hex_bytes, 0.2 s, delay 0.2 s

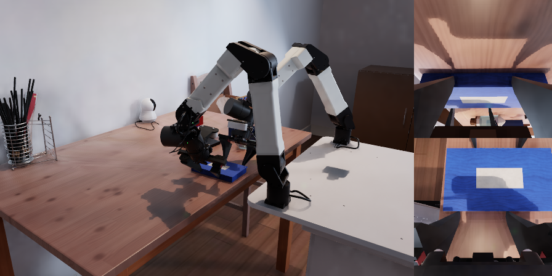R 97 480 1130, -29 85 -44, -83 0 56, 70. L 9 479 1043, 31 83 46, -83 0 56, 69. Camera 502, 0 33 94, 100 -1 0

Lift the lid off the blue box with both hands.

7FA8038007FB8037ED3318078017FF8048097FE350
